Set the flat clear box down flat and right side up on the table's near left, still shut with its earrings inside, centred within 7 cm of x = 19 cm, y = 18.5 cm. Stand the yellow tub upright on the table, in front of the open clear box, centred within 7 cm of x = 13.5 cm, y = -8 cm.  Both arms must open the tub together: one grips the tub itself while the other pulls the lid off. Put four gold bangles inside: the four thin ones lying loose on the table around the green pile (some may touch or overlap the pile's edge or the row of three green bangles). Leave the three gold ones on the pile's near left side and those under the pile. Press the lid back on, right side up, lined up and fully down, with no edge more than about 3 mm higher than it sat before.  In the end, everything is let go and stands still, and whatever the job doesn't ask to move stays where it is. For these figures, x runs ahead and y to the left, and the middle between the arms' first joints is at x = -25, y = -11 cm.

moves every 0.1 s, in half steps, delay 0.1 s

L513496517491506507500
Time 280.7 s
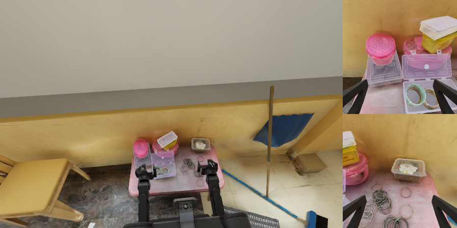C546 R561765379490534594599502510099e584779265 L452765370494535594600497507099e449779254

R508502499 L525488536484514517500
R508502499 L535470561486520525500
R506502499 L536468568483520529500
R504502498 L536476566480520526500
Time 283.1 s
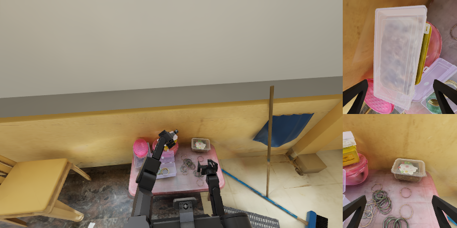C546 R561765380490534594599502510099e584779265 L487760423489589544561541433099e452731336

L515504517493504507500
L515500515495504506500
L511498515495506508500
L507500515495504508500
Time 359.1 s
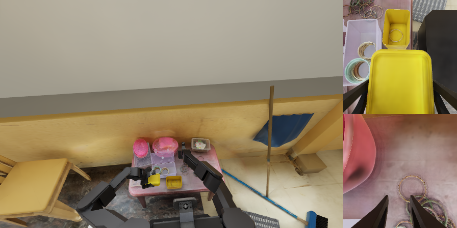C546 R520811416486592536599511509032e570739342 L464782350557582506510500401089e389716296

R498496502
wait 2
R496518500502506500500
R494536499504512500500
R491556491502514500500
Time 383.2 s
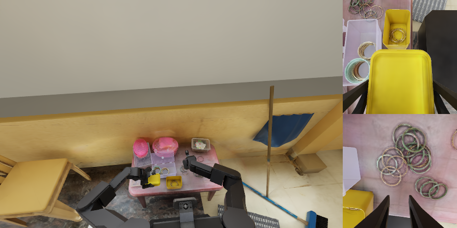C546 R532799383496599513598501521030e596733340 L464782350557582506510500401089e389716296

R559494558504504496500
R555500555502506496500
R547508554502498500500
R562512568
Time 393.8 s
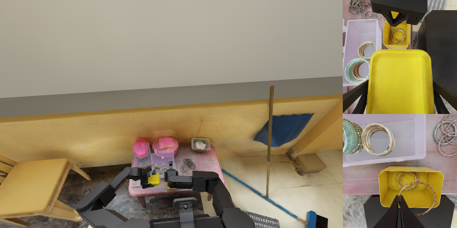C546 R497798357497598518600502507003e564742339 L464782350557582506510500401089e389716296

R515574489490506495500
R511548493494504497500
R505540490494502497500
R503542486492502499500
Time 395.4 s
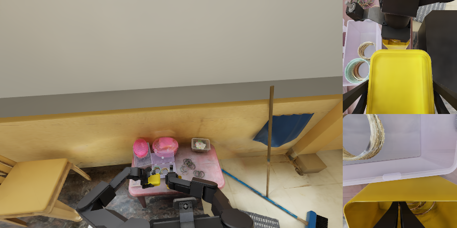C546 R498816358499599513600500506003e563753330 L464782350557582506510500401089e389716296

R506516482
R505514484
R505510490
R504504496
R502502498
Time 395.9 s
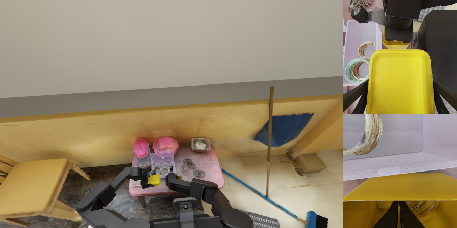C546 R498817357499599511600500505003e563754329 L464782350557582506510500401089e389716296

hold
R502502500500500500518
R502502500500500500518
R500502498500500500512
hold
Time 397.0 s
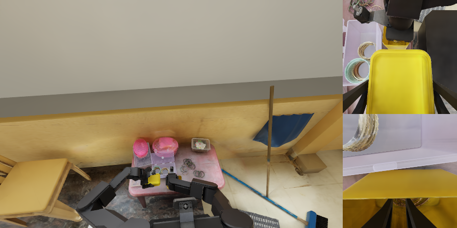C546 R499817355500600509600499504019e563754330 L464782350557582506510500401089e389716296

R492414521516494503500
R498408520518492506500
R507410513518488506500
R507430511514490505500
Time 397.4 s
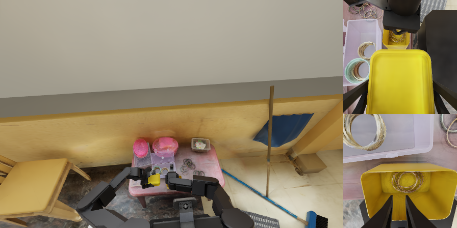C546 R499805355499599514600500505019e566748335 L464782350557582506510500401089e389716296

R524452506517480512509
R541468496523470516509
R565478490520470518512
R562488479516468520507
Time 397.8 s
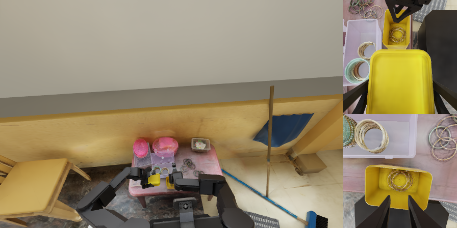C546 R505798356490596525598505520028e578746335 L464782350557582506510500401089e389716296

R554480485518468522510
R557478489518470520507
R561480489518472520511
R561482487516472520508e612486436
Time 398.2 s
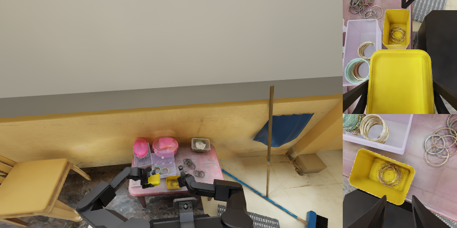C546 R516796354471590533589513544039e601747326 L464782350557582506510500401089e389716296

R563482488516472518511
R563484492518472518507
R559484495519472516511 L524504504
R558490497519474514508 L548510506
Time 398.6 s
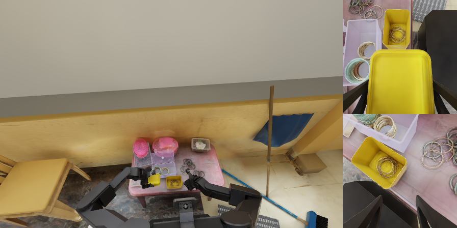C546 R527795352452580534574517564052e621742315 L464782350557582506511500401089e390717296

R544496500517476514513 L578510507
R540506504513480511509 L594508504499506494490
R531510509511486507506 L579510495499508494490
R527512508511486507510 L573512496498504496490
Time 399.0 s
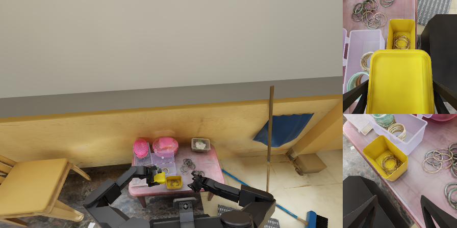C546 R533793350436570532559517579065e632734309 L476783353558581507511501401089e395721302

R520514504515480509510 L572516500
R524518506514484505506 L573516495496506498490
R523522508514484505510 L577516493496506498490
R516520503515480507509 L572520500
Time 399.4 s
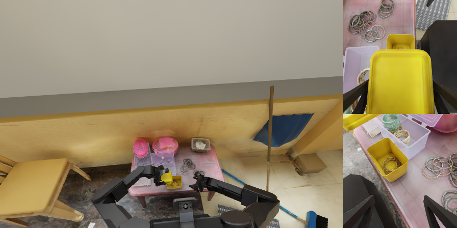C546 R535794351426560530547514587076e635732308 L488785355558581507510502400089e401726308

R517520508512484505506 L566518500e544538522
R519520510516482505511 L567528496e548544520
R517516512521478510510e496502504 L560534499
R516514518514486505506e496502504 L542522506
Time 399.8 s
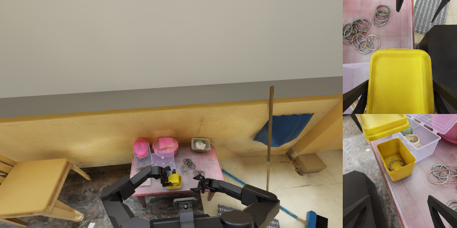C546 R537798349417551523532509594088e635732308 L500788354559581505508500400089e409732312

R514514519512488505509 L528528503
R503504516517482510509 L516540499
R501506516514486505506 L510540497
R500500520508494501500 L516532495
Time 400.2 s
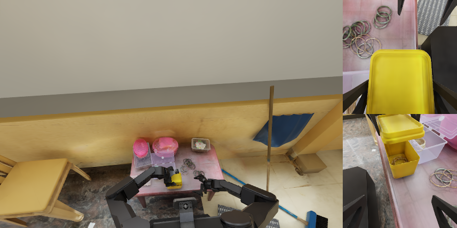C546 R539801349412544518521503598099e634732309 L505793356559581506509501400089e413736314

R496492518506498501500 L512528495
R495490512 L509532495
R493490509 L507528493
R493492509 L507526495
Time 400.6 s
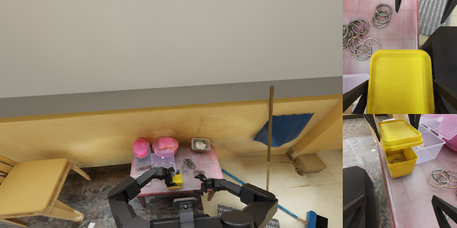C546 R540801350412544518521502598099e633733309 L506796356559581506510501400089e415738314

R493492507 L507524495
R496496504 L507526495
L505526492
L505520492
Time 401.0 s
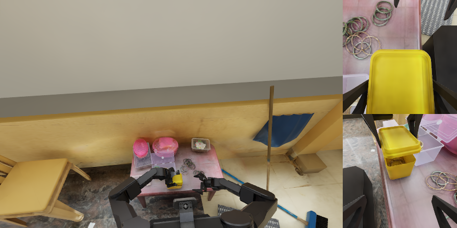C546 R539801351412543518520500598099e633732310 L506799357559581507510501401089e416738314

L505514492
L507510493
L507510493
L507510493
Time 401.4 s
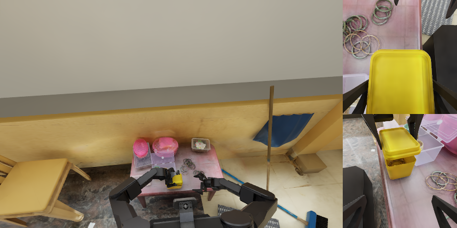C546 R539801351412543518520500598099e633732310 L506800357559581506510500401089e417739314

L505508492
L500506496
hold
hold
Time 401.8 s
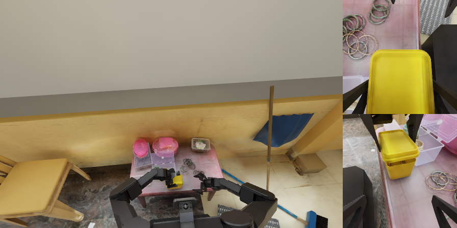C546 R539801351412543518520500598099e633732310 L507801356558581506510500400089e417739314

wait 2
L500500498500506500490
L500502496500508500490
L500502502
L497502506
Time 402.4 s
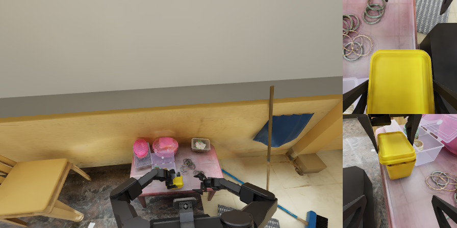C546 R539801351412543518520500598099e633732310 L507803354559581503506499400089e418739315

L497502508
L499504506
L499504508
L499502510
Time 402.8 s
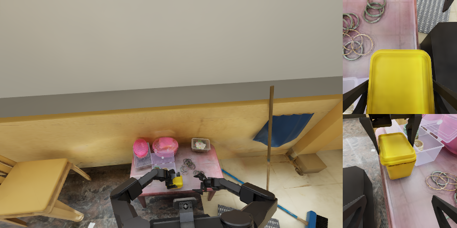C546 R539801351412543518520500598099e633732310 L507804355559581503506499400089e418740315

L497500508
L497498508
L499496506
L499496506
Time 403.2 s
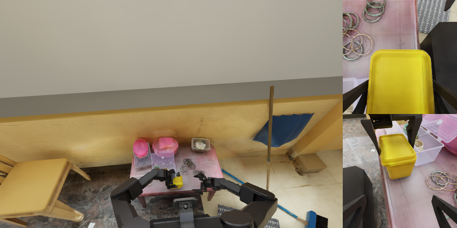C546 R539801351412543518520500598099e633732310 L507804355559581503506499400089e419740315

L499496506
L499496506
L499498506
L500498504
L500498504
L500498504
L500496504
L500498504
L500498502
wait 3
L498498502
L498500502
L498500504
L496502502
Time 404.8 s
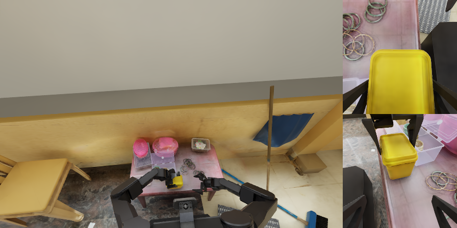C546 R539801351412543518520500598099e633732310 L507804356559581503506500400089e419739315

L498504502
L498506500
L498508500
L500508498
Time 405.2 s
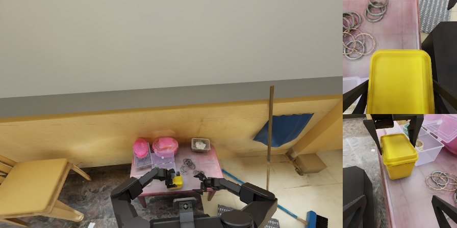C546 R539801351412543518520500598099e633732310 L507805357559581504506500400089e419739315

L500508498
L500508496
L499512494
L497514492
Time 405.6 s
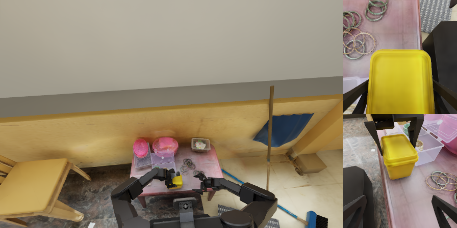C546 R539801351412543518520500598099e633732310 L506805357559581504506500400089e419740315

L495516490
L495518490
L491522487
L489526485
